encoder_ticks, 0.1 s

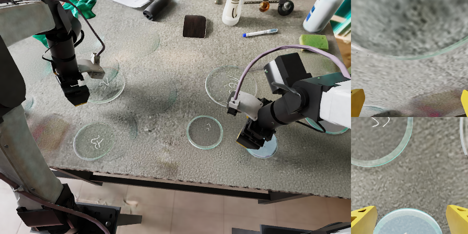R joints 19 91 51 -38 -14 -47, 275 -140 40, 12 31 -94, 93 -38 0, 67. L joints 10 123 95 -73 -15 58, 349 388 44, -23 22 -95, -75 -67 3, 94. Camera 30 8 556, 45 9 -89, 11 -99 -4
2263,3080,2633,1620,1886,1513,67,2166,3449,3125,1218,1882,2704,94

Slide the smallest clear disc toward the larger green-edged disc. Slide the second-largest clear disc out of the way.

2275,3091,2627,1632,1873,1509,67,2158,3464,3129,1228,1864,2710,94
